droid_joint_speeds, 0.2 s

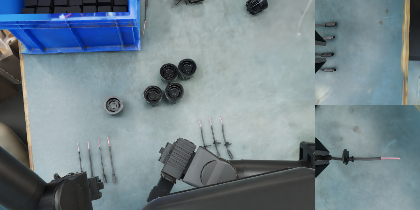R joints -16 -25 79 -105 74 26 81, 221 -12 55, 13 0 -99, 62 78 8, 8. L joints -90 24 -174 -129 -31 41 -24, 184 236 64, 10 0 -99, -3 100 0, 19. Camera 164 47 955, 24 -5 -97, -19 -98 0

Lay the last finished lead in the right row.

[0.48, 0.28, -0.32, 0.13, 0.45, 1.22, -0.15, 1.00, 0.00, 0.00, 0.00, 0.00, 0.00, 0.00, 0.00, 0.81]
